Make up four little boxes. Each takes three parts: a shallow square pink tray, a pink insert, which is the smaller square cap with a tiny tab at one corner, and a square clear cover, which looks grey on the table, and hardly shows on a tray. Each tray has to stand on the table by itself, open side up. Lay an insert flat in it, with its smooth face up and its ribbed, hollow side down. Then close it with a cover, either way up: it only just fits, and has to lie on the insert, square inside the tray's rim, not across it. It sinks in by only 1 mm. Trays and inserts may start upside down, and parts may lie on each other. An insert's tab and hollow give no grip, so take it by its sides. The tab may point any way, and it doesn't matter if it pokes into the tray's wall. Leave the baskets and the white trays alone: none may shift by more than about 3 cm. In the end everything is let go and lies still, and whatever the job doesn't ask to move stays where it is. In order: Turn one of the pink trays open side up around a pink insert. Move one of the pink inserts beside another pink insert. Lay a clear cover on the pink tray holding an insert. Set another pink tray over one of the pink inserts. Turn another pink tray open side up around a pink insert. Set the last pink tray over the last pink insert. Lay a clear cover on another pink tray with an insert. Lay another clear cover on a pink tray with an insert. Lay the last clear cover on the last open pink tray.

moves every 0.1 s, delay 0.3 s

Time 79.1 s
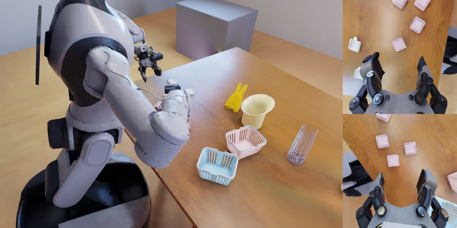C541 R501688464501579561600500498085e489606353 L471688542539579454423500436084e386591593

done
